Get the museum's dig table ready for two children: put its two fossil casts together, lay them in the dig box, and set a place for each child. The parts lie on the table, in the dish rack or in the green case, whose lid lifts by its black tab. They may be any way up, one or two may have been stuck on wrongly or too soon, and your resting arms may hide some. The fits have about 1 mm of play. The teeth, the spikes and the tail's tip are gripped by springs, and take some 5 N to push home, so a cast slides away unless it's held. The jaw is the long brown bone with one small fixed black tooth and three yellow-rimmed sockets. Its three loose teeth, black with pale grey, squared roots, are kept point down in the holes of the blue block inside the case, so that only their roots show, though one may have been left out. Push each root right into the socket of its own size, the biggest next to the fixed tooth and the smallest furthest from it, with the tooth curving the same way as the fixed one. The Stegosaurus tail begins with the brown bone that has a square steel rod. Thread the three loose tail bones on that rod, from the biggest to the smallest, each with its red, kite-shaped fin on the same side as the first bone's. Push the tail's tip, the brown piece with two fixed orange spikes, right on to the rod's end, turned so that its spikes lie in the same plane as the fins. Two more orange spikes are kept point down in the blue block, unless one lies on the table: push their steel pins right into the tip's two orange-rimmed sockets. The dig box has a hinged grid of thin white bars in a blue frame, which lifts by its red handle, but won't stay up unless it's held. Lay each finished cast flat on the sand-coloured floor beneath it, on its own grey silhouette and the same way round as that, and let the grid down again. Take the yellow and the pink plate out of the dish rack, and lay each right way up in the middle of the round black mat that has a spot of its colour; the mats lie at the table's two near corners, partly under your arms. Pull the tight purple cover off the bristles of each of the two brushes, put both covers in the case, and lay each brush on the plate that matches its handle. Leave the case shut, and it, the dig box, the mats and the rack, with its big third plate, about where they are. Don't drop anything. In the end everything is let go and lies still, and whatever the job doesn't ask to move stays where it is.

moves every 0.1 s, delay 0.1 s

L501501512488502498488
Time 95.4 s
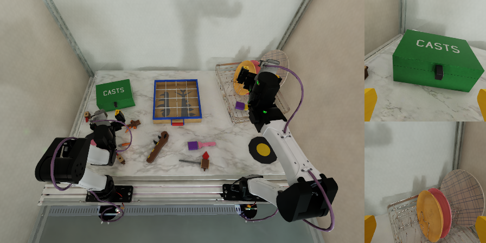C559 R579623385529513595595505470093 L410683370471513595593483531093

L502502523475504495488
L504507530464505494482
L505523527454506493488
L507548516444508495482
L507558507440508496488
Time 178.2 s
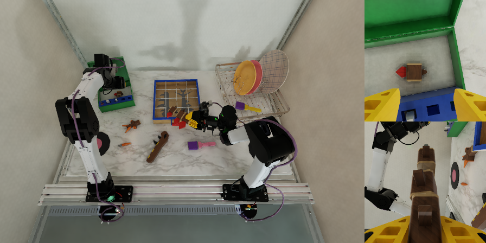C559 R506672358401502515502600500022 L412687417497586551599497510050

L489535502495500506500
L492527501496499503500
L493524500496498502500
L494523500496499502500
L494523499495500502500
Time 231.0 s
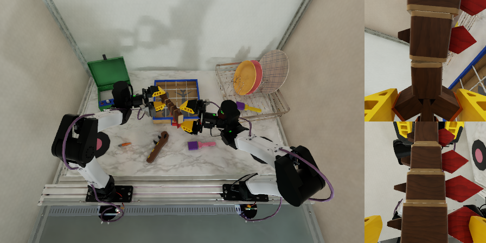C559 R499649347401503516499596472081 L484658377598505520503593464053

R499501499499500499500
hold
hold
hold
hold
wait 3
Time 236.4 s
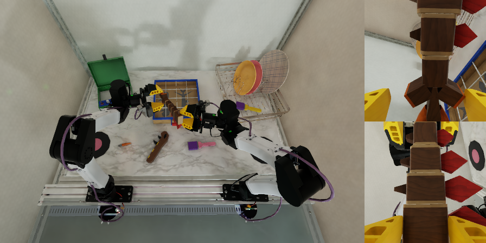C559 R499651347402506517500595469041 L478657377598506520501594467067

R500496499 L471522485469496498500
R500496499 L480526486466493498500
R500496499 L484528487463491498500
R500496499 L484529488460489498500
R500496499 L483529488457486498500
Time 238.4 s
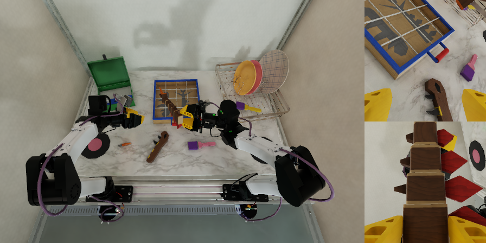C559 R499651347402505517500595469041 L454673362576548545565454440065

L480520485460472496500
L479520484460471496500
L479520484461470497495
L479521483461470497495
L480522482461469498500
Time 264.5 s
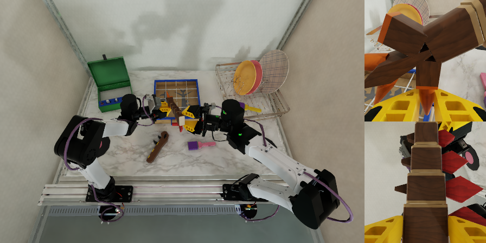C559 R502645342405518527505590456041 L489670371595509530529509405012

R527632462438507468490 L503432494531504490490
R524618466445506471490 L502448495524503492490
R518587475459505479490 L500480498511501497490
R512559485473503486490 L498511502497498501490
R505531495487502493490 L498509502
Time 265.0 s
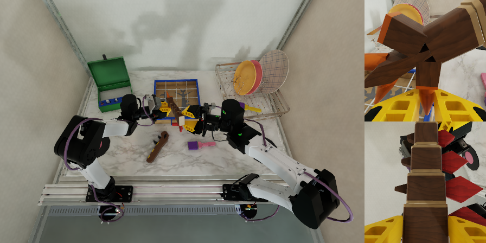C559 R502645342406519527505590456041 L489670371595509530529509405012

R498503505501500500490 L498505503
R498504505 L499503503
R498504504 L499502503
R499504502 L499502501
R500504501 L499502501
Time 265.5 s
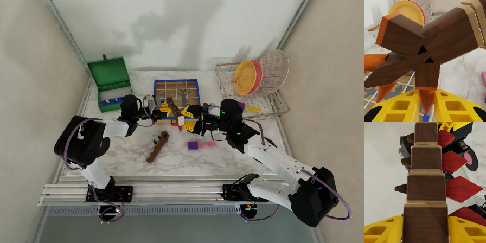C559 R501646343406519527505590456041 L489671372594511532531508405012

R500504501 L499502500
R500503501 L500502500
R500504501 L500502500
R500504501 L500502500
R500504501 L499502500
R500504501 L499502500
R500504501 L500502500
R500503501 L500502499
R500503501 L500502499
R500503500 L500502499
R500503500 L501502499
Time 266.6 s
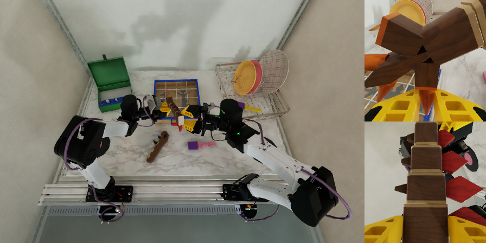C559 R501646343406519527505590456041 L489671372594511533532508406012

R500503500 L501502499501502500516
R500503500 L500502499501502500516
R500503500 L500502499501502500513
L501502499
R501499498 L501502498
R501499497 L501502498
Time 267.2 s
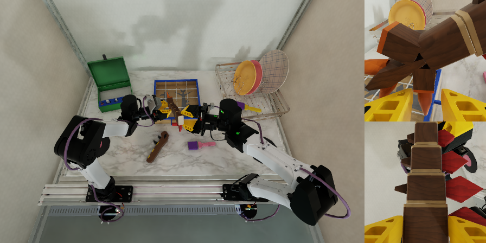C559 R501647344406520528506589455041 L489671372594511533532508406026

R501499498 L484505492500501499500
R501499497 L468508485498501498500
R501499497 L450512488496493499500
R501499497 L442510496496486499500
R500499497 L439509503494477499500
R501499497 L436513507489471499500
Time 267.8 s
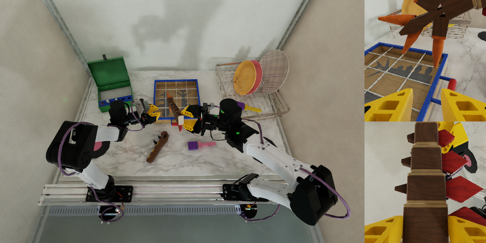C559 R501647344406520528506589455041 L473676370589512543543503410026

R501499497 L432513513488465500500
R500499497 L428511518489461500500
R500499497 L425514519488458500500
R500499497 L423518517486457500500
R500499497 L421513520488456500500
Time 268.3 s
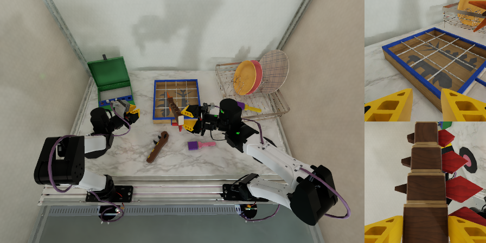C559 R501647344406520528506589455041 L446676375562516577578498438026

R500499497 L419506524490456500500
R501499497 L418513522488456500500
R500499498 L416519521486455499500
R500498498 L415518520487454499500
R500498498 L414519518487454499500
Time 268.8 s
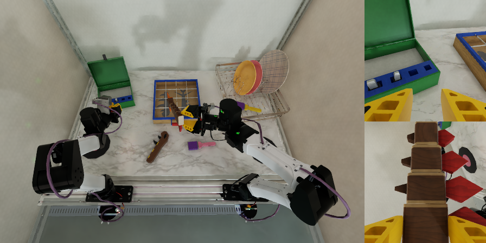C559 R501648344406520528506589455041 L417678383514526596599495487026

R500498498 L424520520491460499500
R500498498 L433517522495466500500
R500498498 L453521522497477500500
R500498498 L469520522499486501500
R500498498 L480512518502492501500
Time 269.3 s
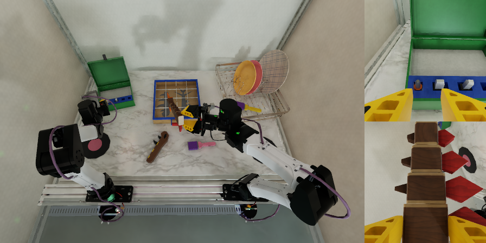C559 R501648344406520528506589455041 L394686391477536591596496527026

R500498498 L486505515503495501500
R500498498 L489497511504496502500
R500498498 L490494510504497503500
L491495508504497502500
L492497507503497501500
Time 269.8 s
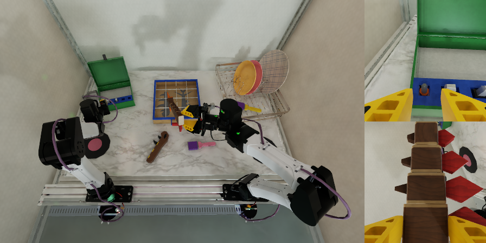C559 R501647344406520528506589455041 L392689394473536590595496530026

L496505504500500502500
L500512501496503503500
L500511501497503503500
L499511501497503503500
L499511501497502502500
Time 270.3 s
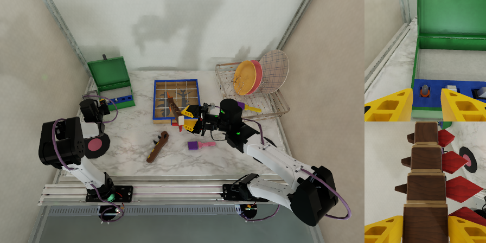C559 R501647344406520528506589455041 L392689394473535590596498530026

L499511501497502501500
L499511501497502501500
L499511501497502501500
L499511501497502501500
L499511501
L499511501
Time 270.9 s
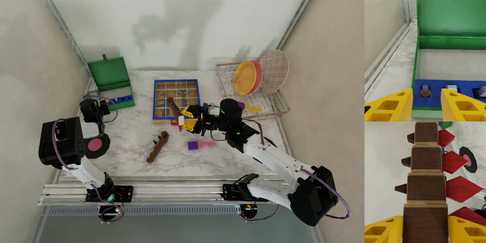C559 R501647344406520528506589455041 L392689394473535590596499529026

L499509501
L500505502
L500500502
L500498502
L500497502
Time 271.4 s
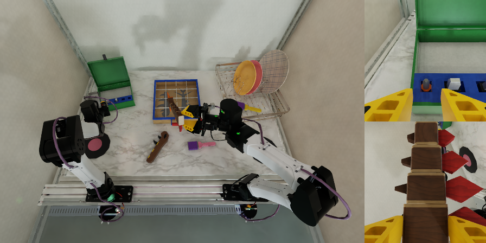C559 R501647344406520528506589455041 L392692393474538589596500528026

L500497502
L499497502
L499497502
L500498502
L499497502
L499497502
L499498502
L499499512504500498500
L498499522506502497500
L497502524506502497500
L497501521506501498500
L497500517506500499500
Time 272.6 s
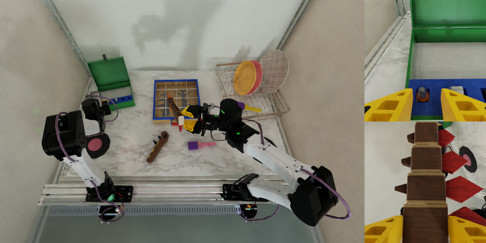C559 R501647343406520528506589455041 L391696398477538589597500526026

L496501516506500499500
L497498512505500499500
L498494508505500500500
L499490506505499499500
L500490505505499499500
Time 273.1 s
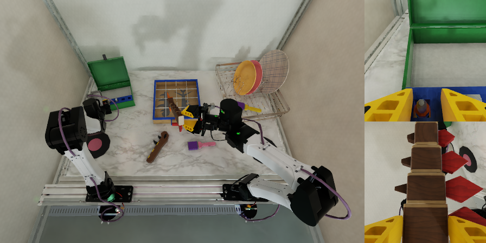C559 R501647343406520528506589455041 L390698401477537590597499525026

L498496501502498500500
L497502496500497501500
L497502496500497501500
L497502497
L498502497
L498502497
L498502497
L498502497
L498502497
L498502497
L498502497
L499503497
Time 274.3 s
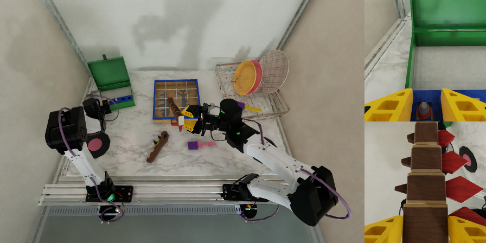C559 R501647343406520528506589455041 L390698401475536590596500527026

L500503498
L500502498
L500502498
L501502498
L501502499
L501502499
L501502499
L501502499
L501502499
L501502499
L501502499
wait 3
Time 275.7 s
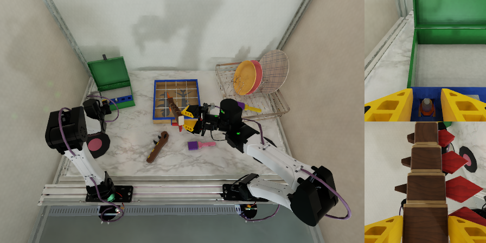C559 R501647343406520528506589455041 L389698401474536590596500527026

hold
L500500500500500500494
L501499500500500500494
L500499500500500500488
L500499500500500500488
L500499500500500500490
L500499500500500500493
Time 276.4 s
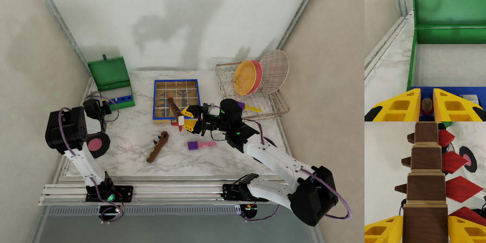C559 R501647343406520528506589455041 L389699401474536590596500527010

L500499500500500500495
L500499500500500500495
L500499500500500500495
L500499500500500500504
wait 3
L503478503501501500500
L505456505502501501500
L506443504
L506433505503501500500
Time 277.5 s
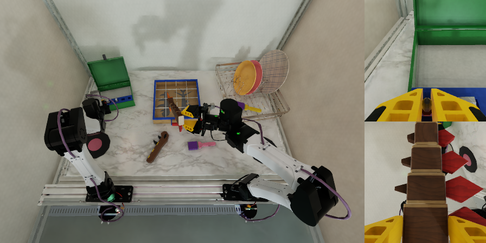C559 R501647343406520528506589455041 L389695400474537589596500528007

L511445500499497494500
L516461493492494487500
L524486484484489480500
L528503477479485476500
L530515470475481473500
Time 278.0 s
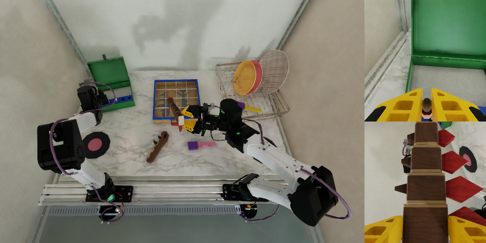C559 R501647343406520528506589455041 L394677400473541587594492533007

L530522464472479471500
L533526461469478469500
L536528459468478467500
L537526458468477468500
L538529456467477468500
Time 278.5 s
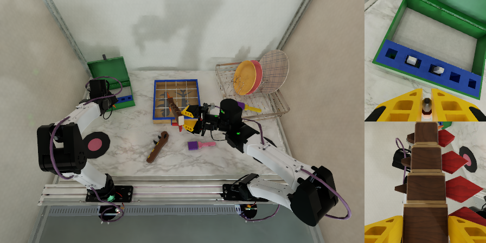C559 R501647343406520528506589455041 L407684392477573564578474557008

L540531453465477467500
L542528452465478467500
L544522452466478467500
L546519452467478466500
L544517453466477466500
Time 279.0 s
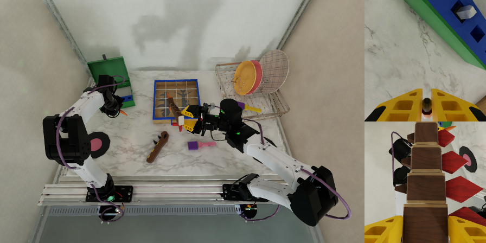C559 R501647343406520528506589455041 L419692381495594533549473583008

L542515454466476466500
L541516451465476467500
L541517446464477468500
L535523459472482474500
L527530470479486478500
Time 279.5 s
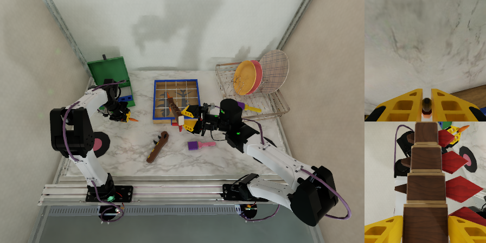C559 R501647343406520528506589455041 L433700371525597507518488598007

L518532477484491485500
L512530486490494490500
L509520491494496493500
L507514492495497494500
L506508491494498494500
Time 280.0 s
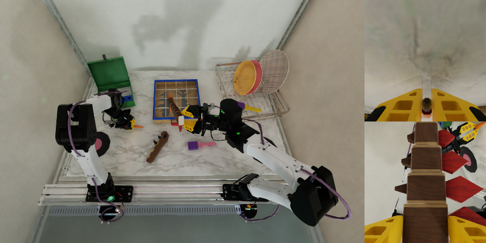C559 R501647343406520528506589455041 L437711367535594500509497600008

L506506489493499495500
L505504487493500495500
L505503486493500495500
L505502485492500495500
L505502484491499495500
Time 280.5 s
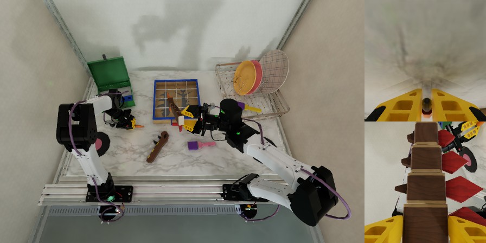C559 R501647343406520528506589455041 L437712368536593502509495599008

L502501487493500498500
L499501490494501500500
L499501490494501500500
L499501490494501500500
L500501490494501499500
L500500490494501499500
L500500490495501499500
L500499490495501499500
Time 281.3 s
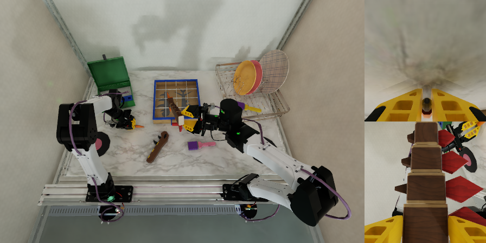C559 R501647343406520528506589455041 L437713368536593502509495599008

L500499490495501499500
L500499490495501499500
L500499490495501499500
L500499490495501499500
L500499490495501499500
L500499491495501499500
L501499493496500499500
L501499495497500499500
L501499496
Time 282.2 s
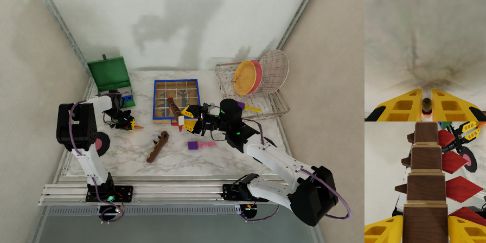C559 R501647343406520528506589455041 L437713366536593499510497599008

L501499496
L502499496
L501499496
L501499496
L501499496
L502499496
L502499496
L501499497
L501499498
L501499498
L501499498
L501499498
L501499498
L502499498
L501499498
L501499498
L501499498
L501499498498500499518
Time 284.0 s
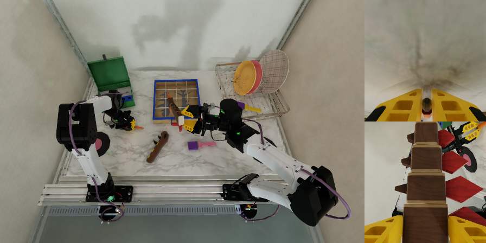C559 R501647343406520528506589455041 L437713366536593499510498600008

L501499498498500499518
L501499499499500499513
L502499499
L502499500
L502499499
L501477498500499502500
L501454498501499504500
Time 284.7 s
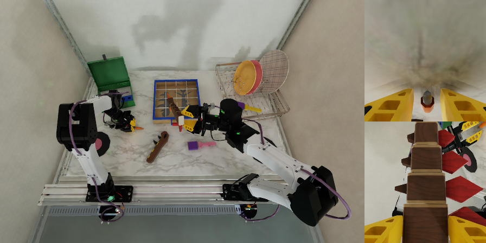C559 R501647343406520528506589455041 L437713366536593497510499600024

L505454498503498514510
L509460498506498524510
L516480493503498534516
L517495492501496541511
L509498495502494540513
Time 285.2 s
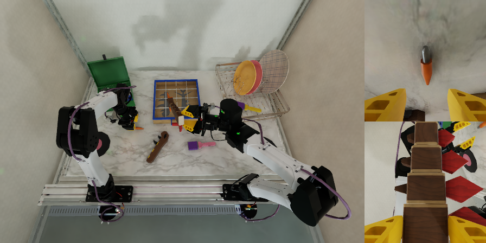C559 R501647343406520528506589455041 L442703365516599499514498599041

L501497498504492538507
L493498498503491530506
L490497498503492523500
L490495499502495516500
L492495499501498511500
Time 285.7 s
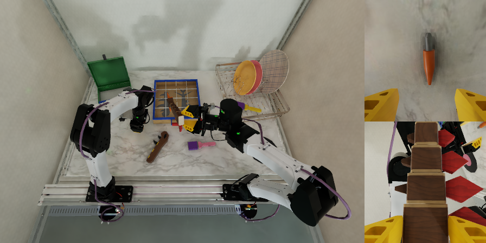C559 R501647343406520528506589455041 L446703364481598501511501599052

L495496499501499507500
L497497498501498506500
L498499500501498504500
L499500503502499502500
L499500503
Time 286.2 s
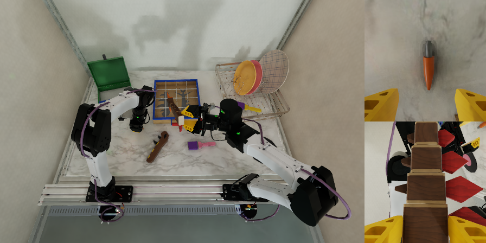C559 R501647343406520528506589455041 L445703364477597502510501600052

L499500503
L500500503
L500500503
L500500503
L499500503
L500500503
L499500503
L499500503
L499500503
L499500503
L499500503
L500500503
L500500502
L501500502
L501500502
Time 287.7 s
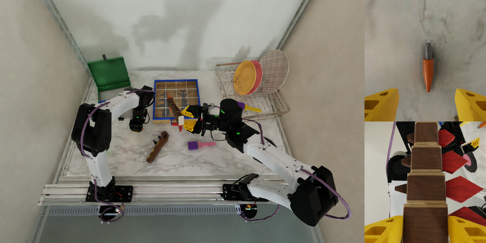C559 R501647343406520528506589455041 L445703365476597502510500600052

L502500502
L496512500501498501500
L490524498501496503500
L489530498501497503500
L491530497500500502500
L493524501
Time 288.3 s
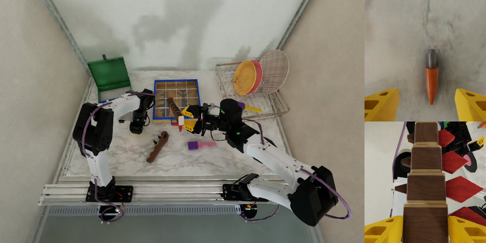C559 R501647343406520528506589455041 L443708364474597501509501600052

L494520503
L495514502501499500500
L496510501501498500500
L496506499500499500500
L496504498500500501500
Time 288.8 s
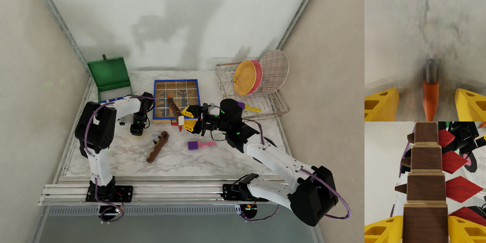C559 R501647343406520528506589455041 L443713365474597503508500600052

L499501500500501500500
L502497502500501498500
L502497502
L502497502
L502498501
L502498501
L501498501
L501498501
L502498501
L502498501
L501498500
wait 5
L501499500500500499466
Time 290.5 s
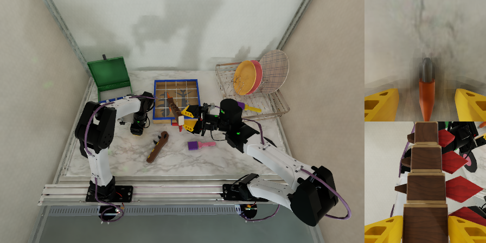C559 R501647343406520528506589455041 L443713365475597503509499600052

L500500500500500500466
L500500501500500500463
L500500500500500500480
L500500500500500500489
L500500501500500500489
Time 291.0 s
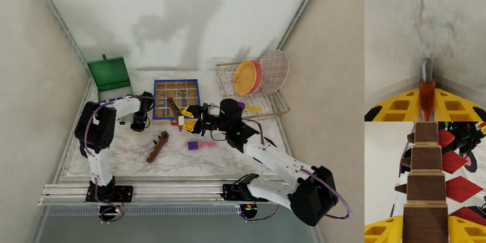C559 R501647343406520528506589455041 L443713365475597503509499600012

L500500501500500500489
L500500500
L500499500
L500500501
L500500500
R503507502512495496490 L502480499502500501490
R507515504524489492490 L504460497503500501490
R509520506531486488490 L503448491501508504490
R508525508533484485490 L500442484500516506490
R506523506536483485490 L497452468496527511490
R506519505538482486490 L492465456492534515490
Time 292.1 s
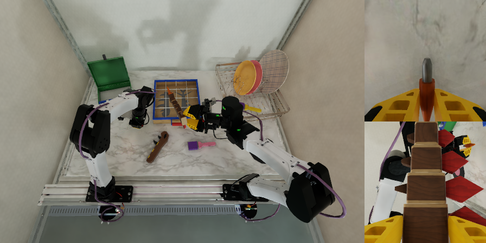C559 R504651347406523524519596482041 L444701365475597507516497599012

R506516506540482487490 L489471453491539518490
R507515507541482487490 L487472454490541519490
R507518507541483487490 L489470461492542519490
R507520507540483486490 L491468466494543519490
R507521506539483486490 L493470468494544519490
